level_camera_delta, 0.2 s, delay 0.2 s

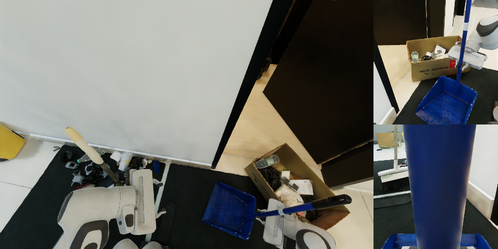R 366 927 38, -81 45 39, 45 3 89, 20. L -106 604 81, 78 61 16, 20 0 -98, 78. Camera 1186, -1 83 55, 100 2 0

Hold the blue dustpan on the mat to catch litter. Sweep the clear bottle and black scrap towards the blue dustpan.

R493503502502502498558 L500500500500500500501
